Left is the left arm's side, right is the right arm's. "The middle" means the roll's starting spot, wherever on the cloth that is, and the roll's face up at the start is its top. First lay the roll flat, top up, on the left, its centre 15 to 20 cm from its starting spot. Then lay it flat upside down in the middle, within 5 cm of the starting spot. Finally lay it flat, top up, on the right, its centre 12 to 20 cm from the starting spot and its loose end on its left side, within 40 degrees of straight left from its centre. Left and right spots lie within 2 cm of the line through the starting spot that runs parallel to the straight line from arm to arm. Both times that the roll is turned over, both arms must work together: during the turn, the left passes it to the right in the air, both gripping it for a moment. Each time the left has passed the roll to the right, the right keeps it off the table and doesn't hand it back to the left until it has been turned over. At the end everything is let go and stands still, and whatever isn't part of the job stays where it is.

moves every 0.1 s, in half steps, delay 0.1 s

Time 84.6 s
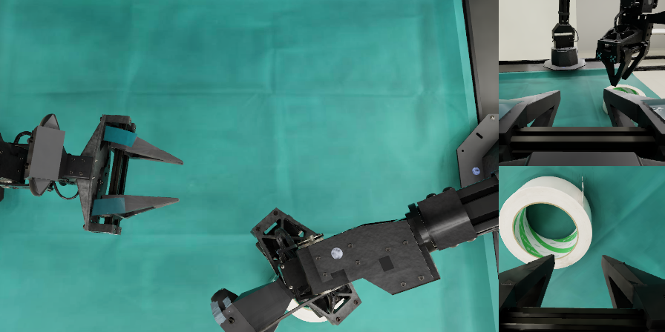C577 R522669252502600501434501575044 L481652279599501490510500599045

R500494503
R499496501
hold
hold
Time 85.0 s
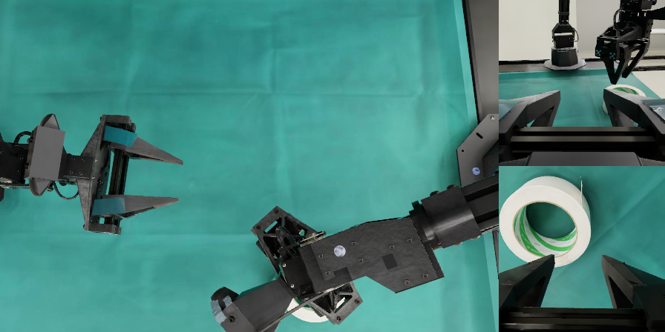C577 R522668252502600501434501575044 L481652279599501490510500599045

hold
hold
hold
hold
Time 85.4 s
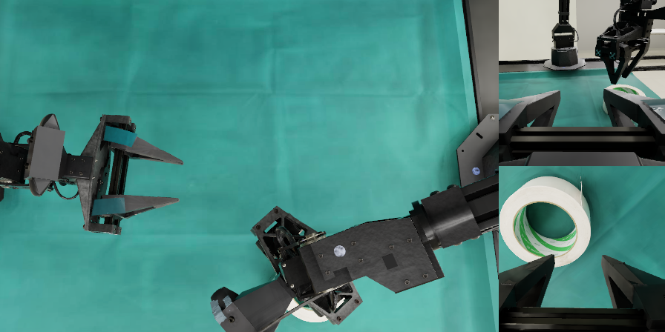C577 R522668252502600501434501575044 L481652279599501490510500599045

hold
hold
hold
hold
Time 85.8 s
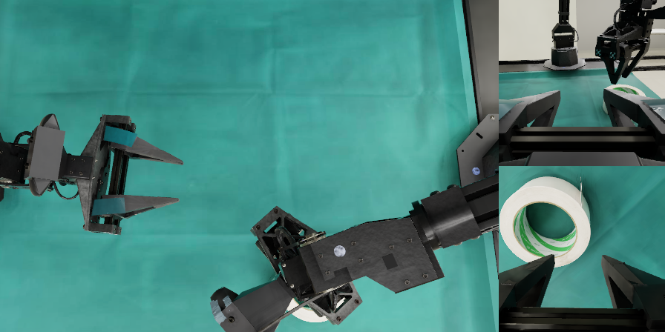C577 R522668252502600501434501575044 L481652279599501490510500599045

hold
hold
hold
hold
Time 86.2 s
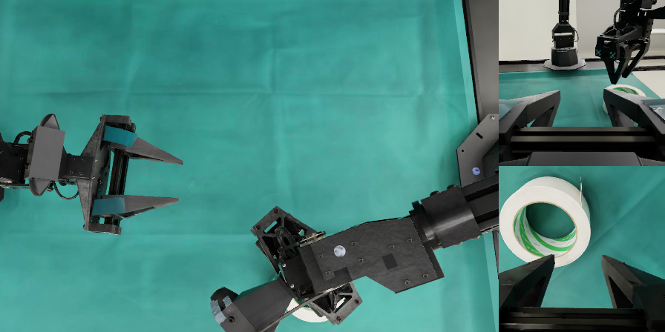C577 R522668252502600501434501575044 L481652279599501490510500599045

done
